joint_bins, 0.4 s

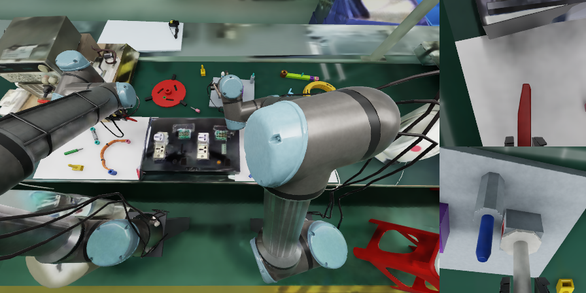R joints 105 -58 108 -184 -96 6, 678 -11 97, 69 9 -72, -13 99 0, 24. L joints 92 -78 114 -126 -90 -73, 500 453 80, -1 0 -100, -96 27 1, 19. Camera 76 1 753, 38 0 -93, 1 -100 0

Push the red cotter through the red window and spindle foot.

128 128 128 128 128 128 68 128 128 128 128 128 128 0
